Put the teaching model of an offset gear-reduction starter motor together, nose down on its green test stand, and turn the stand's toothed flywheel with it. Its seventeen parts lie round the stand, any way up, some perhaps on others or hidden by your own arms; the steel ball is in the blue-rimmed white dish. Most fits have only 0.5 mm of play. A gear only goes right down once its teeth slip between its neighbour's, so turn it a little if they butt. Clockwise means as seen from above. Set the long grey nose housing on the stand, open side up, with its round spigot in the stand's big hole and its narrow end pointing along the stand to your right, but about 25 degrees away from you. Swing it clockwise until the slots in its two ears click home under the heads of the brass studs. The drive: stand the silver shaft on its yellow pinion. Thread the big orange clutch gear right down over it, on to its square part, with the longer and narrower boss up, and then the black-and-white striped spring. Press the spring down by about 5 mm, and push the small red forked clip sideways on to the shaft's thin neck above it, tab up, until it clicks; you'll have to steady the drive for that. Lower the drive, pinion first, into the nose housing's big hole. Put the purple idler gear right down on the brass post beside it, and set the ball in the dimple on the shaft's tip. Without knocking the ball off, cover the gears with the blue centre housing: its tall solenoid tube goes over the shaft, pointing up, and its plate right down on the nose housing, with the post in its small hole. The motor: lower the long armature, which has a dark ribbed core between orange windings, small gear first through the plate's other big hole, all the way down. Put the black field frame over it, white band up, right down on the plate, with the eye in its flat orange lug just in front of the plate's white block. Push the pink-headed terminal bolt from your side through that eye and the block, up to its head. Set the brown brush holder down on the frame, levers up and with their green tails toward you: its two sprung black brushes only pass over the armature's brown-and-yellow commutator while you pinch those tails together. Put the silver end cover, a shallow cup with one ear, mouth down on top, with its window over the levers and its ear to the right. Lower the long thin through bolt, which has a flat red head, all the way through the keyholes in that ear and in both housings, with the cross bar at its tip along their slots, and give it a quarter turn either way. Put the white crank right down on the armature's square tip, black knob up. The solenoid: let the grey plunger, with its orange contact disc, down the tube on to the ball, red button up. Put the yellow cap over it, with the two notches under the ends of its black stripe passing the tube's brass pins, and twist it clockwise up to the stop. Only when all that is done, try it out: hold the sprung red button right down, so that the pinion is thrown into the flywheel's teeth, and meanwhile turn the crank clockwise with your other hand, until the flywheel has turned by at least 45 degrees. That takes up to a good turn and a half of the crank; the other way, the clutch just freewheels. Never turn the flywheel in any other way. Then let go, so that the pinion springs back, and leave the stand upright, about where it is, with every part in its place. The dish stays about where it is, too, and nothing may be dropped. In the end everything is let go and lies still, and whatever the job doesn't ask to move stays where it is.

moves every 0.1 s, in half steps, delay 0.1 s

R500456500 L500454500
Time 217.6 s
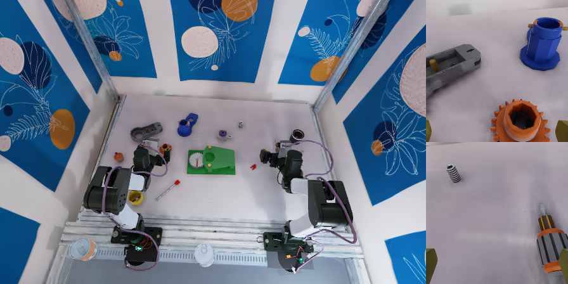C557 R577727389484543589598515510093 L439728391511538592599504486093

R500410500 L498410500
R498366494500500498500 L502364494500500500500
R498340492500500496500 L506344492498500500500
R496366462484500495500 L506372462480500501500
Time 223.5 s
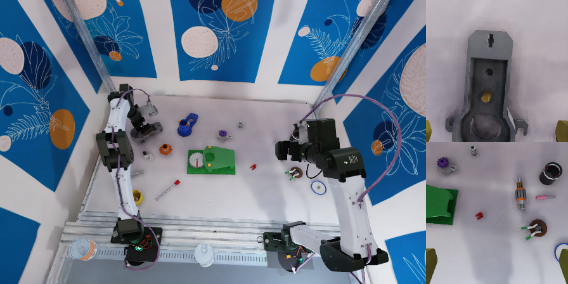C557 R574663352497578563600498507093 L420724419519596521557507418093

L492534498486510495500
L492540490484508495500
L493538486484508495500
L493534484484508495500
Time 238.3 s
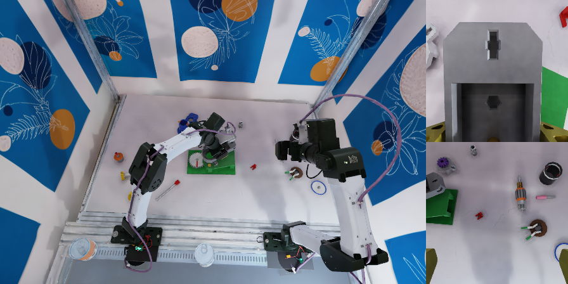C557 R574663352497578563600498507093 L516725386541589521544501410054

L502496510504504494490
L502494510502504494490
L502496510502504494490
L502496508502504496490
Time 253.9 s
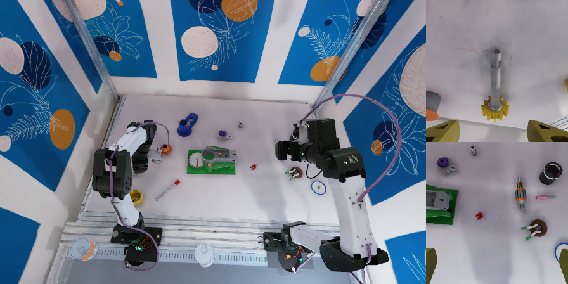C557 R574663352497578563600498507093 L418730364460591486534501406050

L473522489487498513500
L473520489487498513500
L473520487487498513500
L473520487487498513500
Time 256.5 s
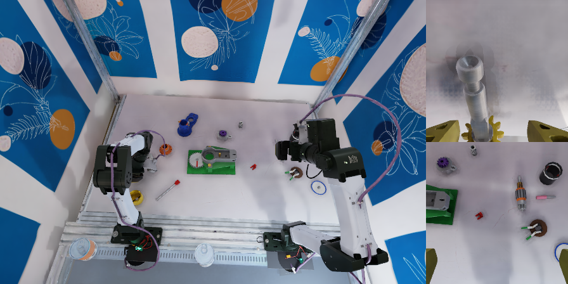C557 R574663352496578563600498507093 L410743358455587480535496406050

L487516515508502502500
L489514515508502502500
L493510516508502502500
L495506516508500502500
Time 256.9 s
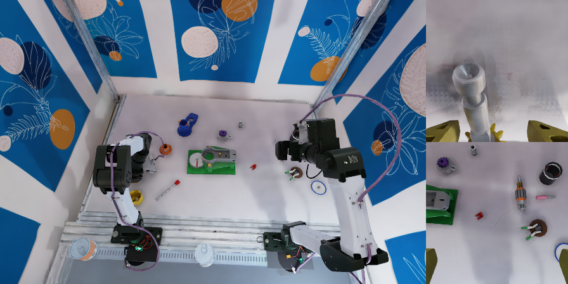C557 R574663352496578563600498507093 L409745358455587480534496406050

L495502516508500504500
L497502516508500504500
L497500516508500504500
L497500514508500502500
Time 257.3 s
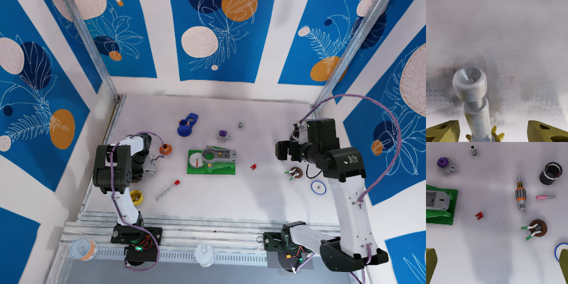C557 R574663352496578563600498507093 L408745358454587481534497406050

L499500512506500502500
L498500508
L498500504
hold
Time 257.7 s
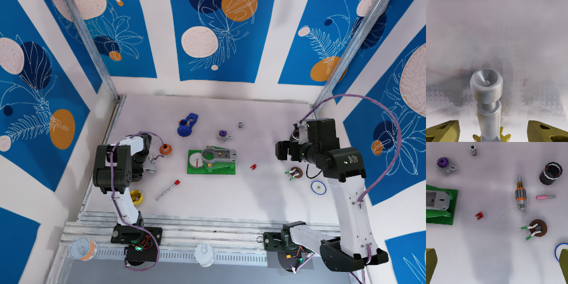C557 R574663352497578563600498507093 L408745360454587483534500406050

hold
hold
L500500500500500500460
L500500500500500500460
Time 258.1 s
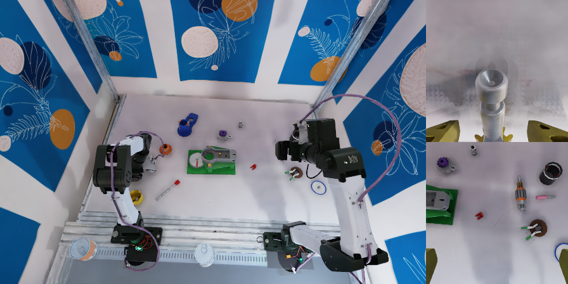C557 R574663352496578563600498507093 L408745360453587483534500406040

L500500500500500500470
L500500500500500500488
L500500498500500500489
L500500498500500500489
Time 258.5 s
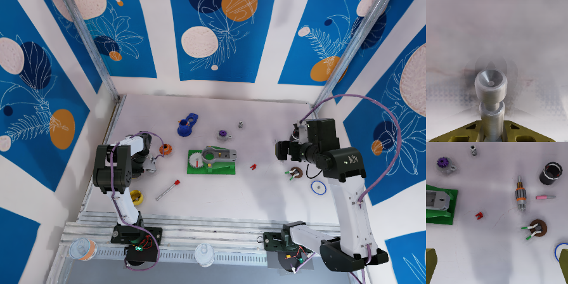C557 R574663352496578563600498507093 L408745360453587483534500406012

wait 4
R490510496508510502500 L507474486494500496490
R478518493516518505500 L513448475488502493490
R463534482518518505500 L535436476491504482490
R465534480522520507500 L553430488499506472490
R467532481522522507500 L568432501506506464490
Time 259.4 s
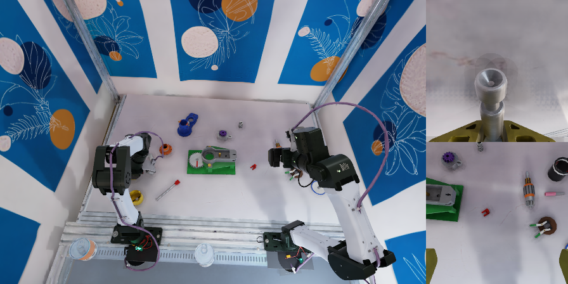C557 R567669348495576564600499509093 L409742357455587480534496406012

R467534483520522507500 L580446500506508460490
R463536484520520507500 L588456496504510458490
R463536484520520507500 L592462492502512456490
R463538482520520509500 L592462492504512454490
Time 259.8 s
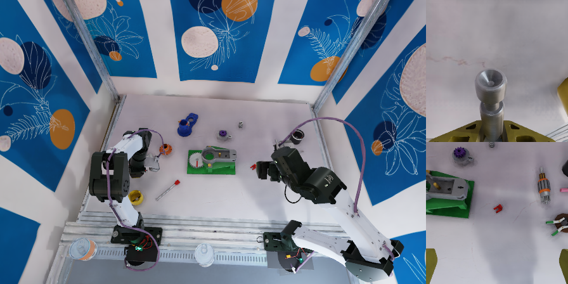C557 R556678341494573569600499510093 L418737356469594483530493405012

R461536482520518509500 L592462492504512454490
R461536482520518509500 L594460490504512454490
R459536482520516509500 L596462488504512454490
R457540482520516509500 L596462488504512452490
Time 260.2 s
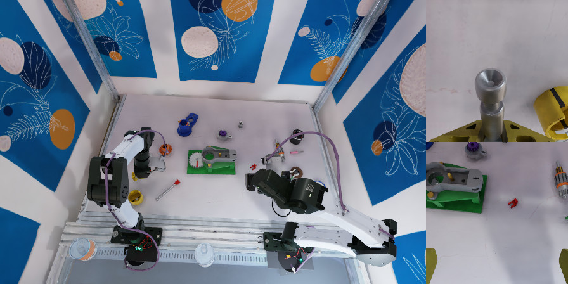C557 R549685335491569572599502511093 L427734355483598486525490404012

R453542480518514509500 L595462486504512452490
R472528491516514505500 L575468487500508462490
R470526491516512505500 L577468484500510462490
R465532488518510505500 L581468482500510458490
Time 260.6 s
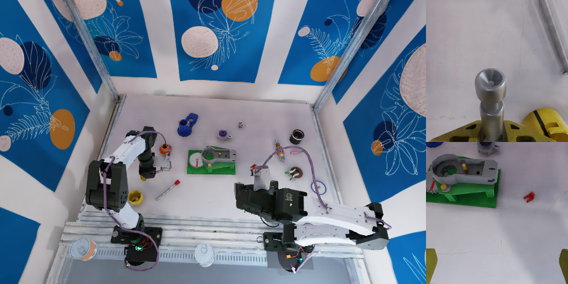C557 R540692330490566575599504510093 L437732354498599488520488403012

R455542478518506505500 L591464482502512454490
R451548474518506503500 L595462480504512452490
R451546474518508503500 L599462477502512450490
R451544476520506505500 L597464478502512450490
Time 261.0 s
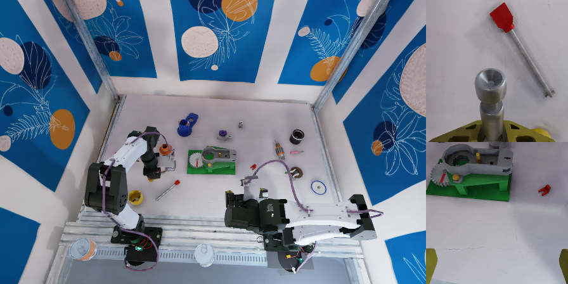C557 R531700325488563577599504512093 L446730353512599488514487402012

R453542476520506505500 L599462483504512448490
R455544476520504503500 L599460485506512448490
R453544474520504501500 L602458489508512448490
R457544476522502499500 L610456491509512442490
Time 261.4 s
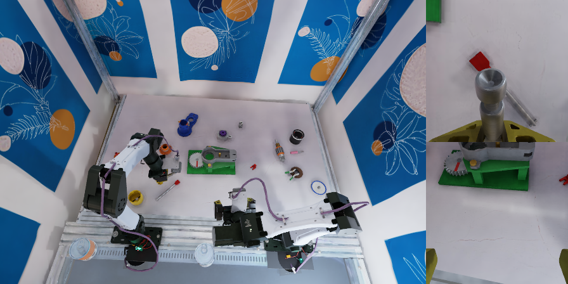C557 R521709318487559580599505513093 L456728349528595486507483402012

R457540476522502497500 L620454491511514435490
R469520487518502501500 L600456493510510446490
R467516487518500501500 L604454495509510442490
R461516484518498501500 L612452497511510437490
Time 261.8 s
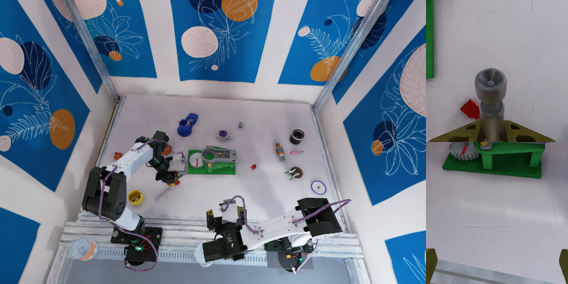C557 R516719313488556582599501514093 L468727347545588485498485401012

R465512486518498497500 L598454498508508446490
R480502495516500497500 L604452497509510442490
R492486506514500499500 L610450501509510438490
R496480508514500499500 L596454498508508446490
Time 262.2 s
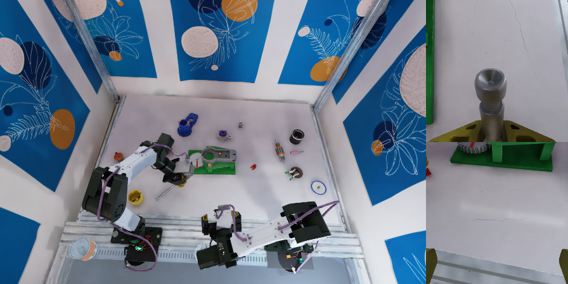C557 R511723310487554583599501514093 L478726345559579485491488401012

R498482508514500497500 L602450497509510440490
R500482508512500497500 L610450499509510436490
R500484508512500495500 L596452498507512442490
R504488508512498493500 L596454492505514444490
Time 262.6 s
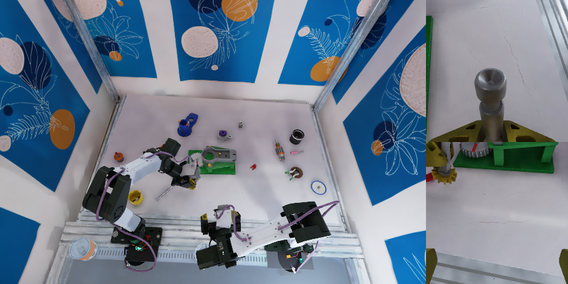C557 R510722310486552584599504514093 L489727343572568484486492401012

R506492506510498492500 L592460492504514446490
R510496504506500492500 L589472480500516448490
R508498502504500494500 L573470483498516454490
R506500502 L564466491500514458490
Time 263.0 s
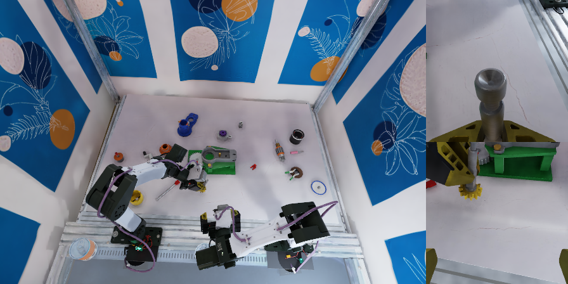C557 R510720311487549586599501514093 L500729340582555481481495402012

L556466493502512462490
L550472490500514466490
L543472486501514468490
L542470488501514470490
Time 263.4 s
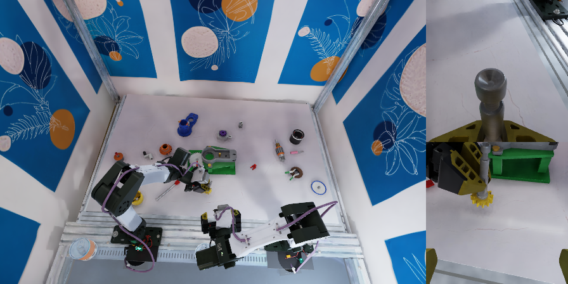C557 R511720311487548587599500514093 L504730340585549481480496402012

L537470486501514472490
L537470486501514474490
L535472486501514474490
L531470487501514476490
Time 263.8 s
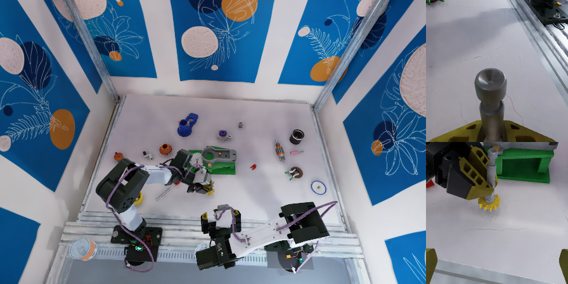C557 R511720311487548587599500514093 L506731340587545480479497402012

L527468487501514478490
L524464489501512478490
L521466487499512480490
L519468485499514482490
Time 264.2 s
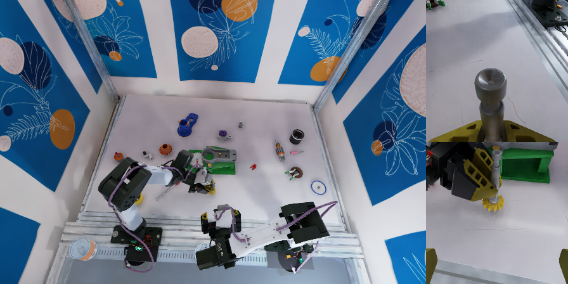C557 R511720311487548587599500514093 L508731340588543481479499402012

L517468485499514482490
L515470487499512484490
L512474493499508488490
L508482496500506492490
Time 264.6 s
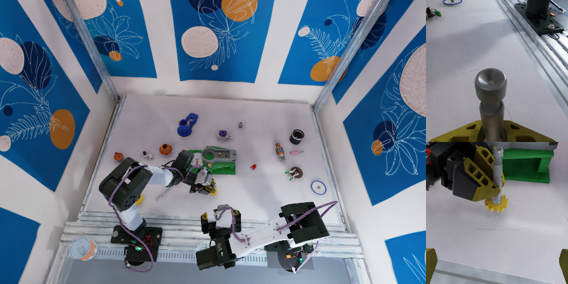C557 R511720311487548587599500514093 L509729338590537477475499403012

L506488500
L504492504
L504494506
L502498504
